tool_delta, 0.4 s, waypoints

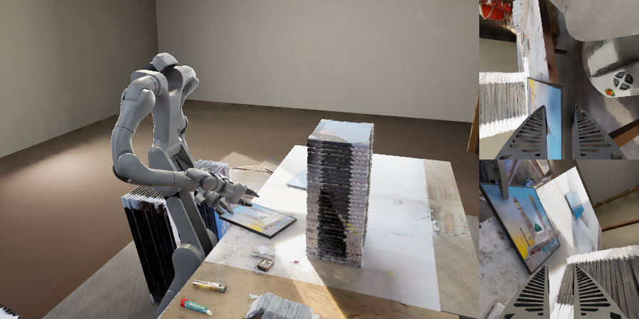R 64 870 1823, 63 55 55, 60 -79 11, 46. L -56 1087 2073, 69 46 -57, -35 89 29, 49. Camera 1095, 0 34 94, 100 0 0

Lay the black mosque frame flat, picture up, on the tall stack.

R500500500500500500501 L500471484500500500493
